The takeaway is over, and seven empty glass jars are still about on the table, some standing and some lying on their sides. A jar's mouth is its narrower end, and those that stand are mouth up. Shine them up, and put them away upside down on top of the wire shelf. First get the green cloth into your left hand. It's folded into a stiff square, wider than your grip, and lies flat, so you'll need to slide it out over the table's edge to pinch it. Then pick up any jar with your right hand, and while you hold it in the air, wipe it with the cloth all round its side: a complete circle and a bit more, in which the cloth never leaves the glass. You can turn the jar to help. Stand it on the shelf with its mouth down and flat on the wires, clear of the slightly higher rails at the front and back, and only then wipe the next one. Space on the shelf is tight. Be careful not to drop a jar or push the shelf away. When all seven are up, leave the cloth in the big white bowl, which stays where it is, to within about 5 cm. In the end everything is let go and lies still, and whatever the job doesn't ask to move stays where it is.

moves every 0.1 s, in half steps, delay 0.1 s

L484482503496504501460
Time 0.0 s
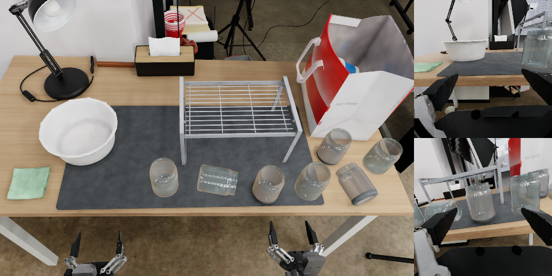C554 R562693331492495600597521509102e592682170 L439701327495499600600496505102e410677170

L470464505491508502460
L448454511490512506464
L438464512487516506483
L430470514485516508494
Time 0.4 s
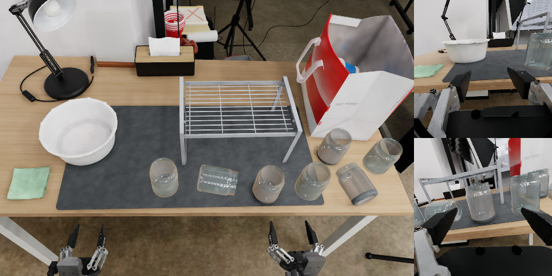C554 R562693331492495600597521509102e592682170 L432697328502506600600497498061e401670170

L454480509491510505500
L453484507491510505500
L443492508484516503500
L421484517484516509500
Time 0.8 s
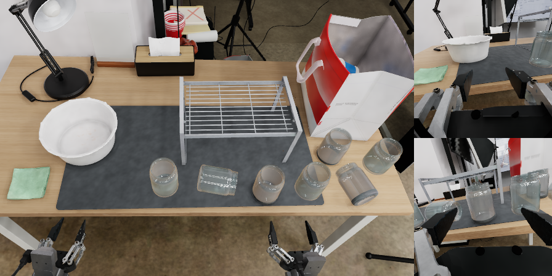C554 R562693331492495600597521509102e592682170 L422693330512515598599498488057e390658172

L446490511490510506500
L447494512488508505500
L441500518480510504500
L420492528480510507500
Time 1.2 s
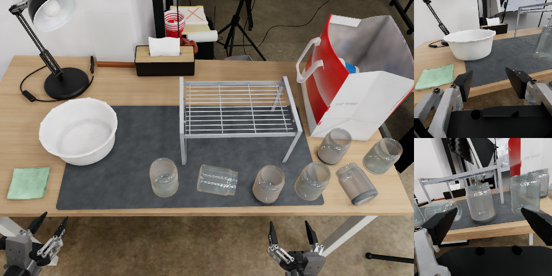C554 R562693331492495600597521509102e592682170 L412692333520526594598499479057e382648175

L447492518488506505500
L448500525486502505500
L449508532476502503500
L435494544478502506500
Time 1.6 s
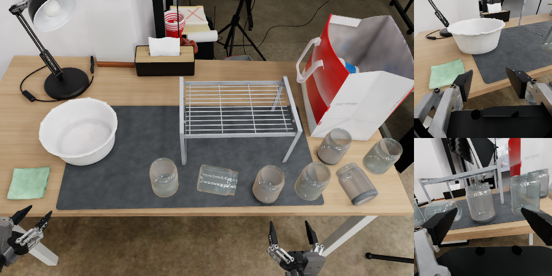C554 R562693331492495600597521509102e592682170 L401693337524539589597499475057e376641183

L442500549477496504500
L444510555471490504500
L462506545477494504500
L465510548477490504500
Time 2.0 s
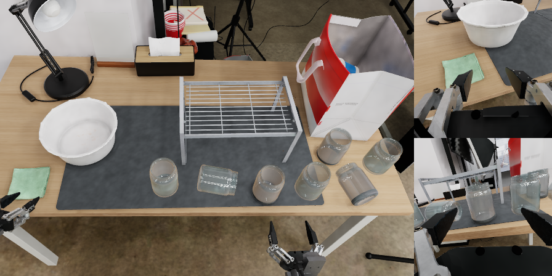C554 R562693331492495600597521509102e592682170 L391693347520555581597496478057e369629198

L466522555471484504500
L475512541480490507500
L471518539480488510500
L472534547471480504500
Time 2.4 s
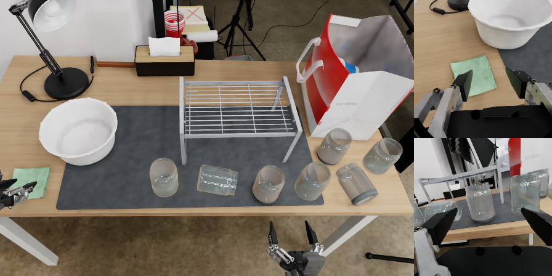C554 R562693331492495600597521509102e592682170 L385695357512567573599495488057e367607219

L482516543481490506500
L481518541481490506500
L475528544476484503500
L483512553481488506500
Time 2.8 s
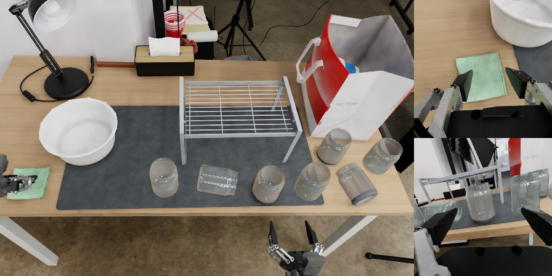C554 R562693331492495600597521509102e592682170 L382700365504579562600496499057e373594239

L482514543488490505500
L484518533490492504500
L487514530491494502500
L489508526494494502500
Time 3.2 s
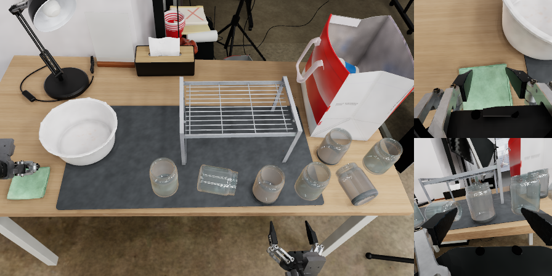C554 R562693331492495600597521509102e592682170 L379703373498584554600499506057e380591254

L492508521496496501500e526492538
L493506517496496501500e526488536
L491506514
L491508511496498501500
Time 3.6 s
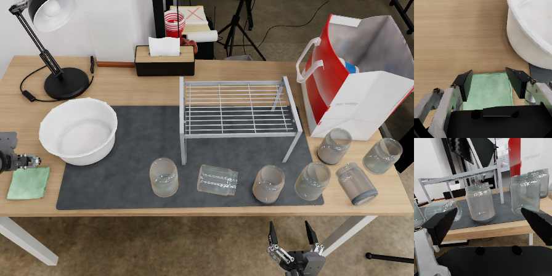C554 R562693331492495600597521509102e592682170 L378704377496585552600500509057e385590261

L494510511494498500500
L496504514496496501500
L498502510e516494518
Le511492509
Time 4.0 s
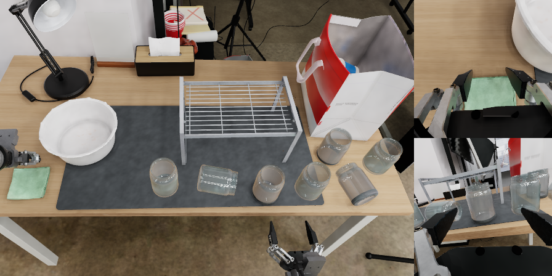C554 R562693331492495600597521509102e592682170 L377705379495587549599500511057e387591265

L496500498
L497498500
hold
hold
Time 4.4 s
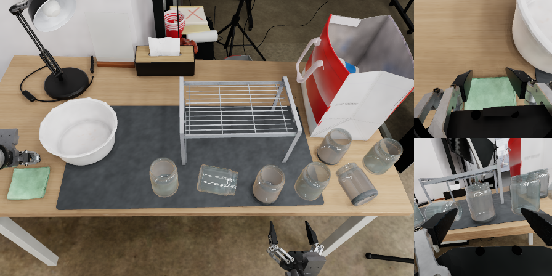C554 R562693331492495600597521509102e592682170 L377706380494587549599501511057e388590266

hold
L498510504
L497522508
L497534511500502500500
L497536511
L497528503
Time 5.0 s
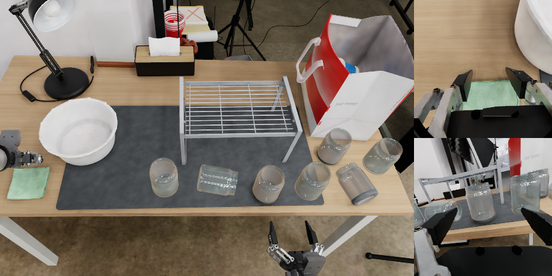C554 R562693331492495600597521509102e592682170 L376710381495587549599500510057e389593268

L499518496
L504508475e498484491
L504506453e487474474
L503504446
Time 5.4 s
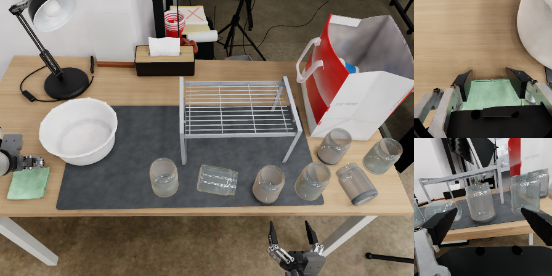C554 R562693331492495600597521509102e592682170 L377712379495587550600501510057e389593268

L504504453
L507502459
L505502458
L503502473
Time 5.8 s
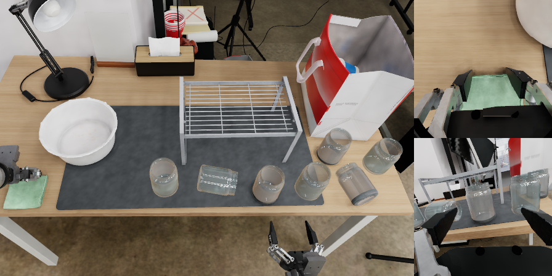C554 R562693331492495600597521509102e592682170 L377713370494587549599501510057e385590262

L504502478
L503500476
L500502473
L501502483
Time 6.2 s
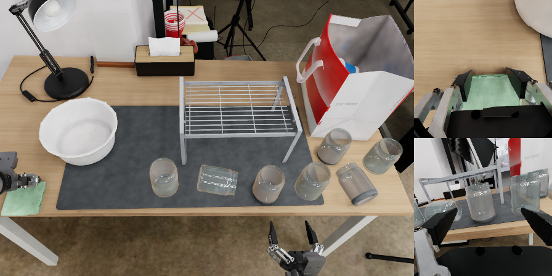C554 R562693331492495600597521509102e592682170 L378713366495587549600501510057e383589258

L502502487
L501502486
L500502482
L500502482
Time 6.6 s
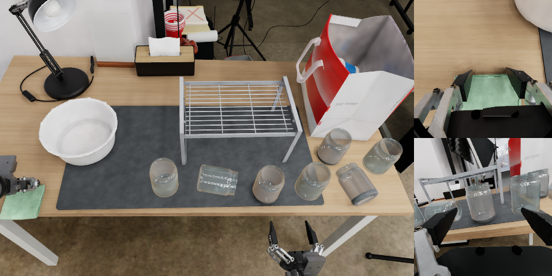C554 R562693331492495600597521509102e592682170 L378713363495587549600500510057e382588256

L501502483
L501502489
L500502494
hold
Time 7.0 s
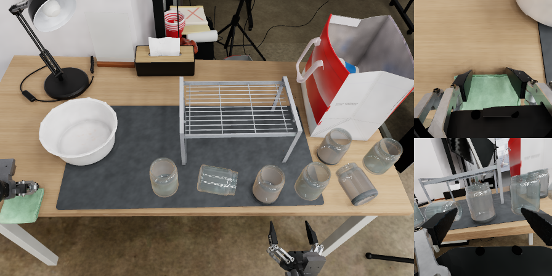C554 R562693331492495600597521509102e592682170 L378713361495587549600500510057e381588254

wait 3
L499502496
L499500493
L499500493
hold
L501498510
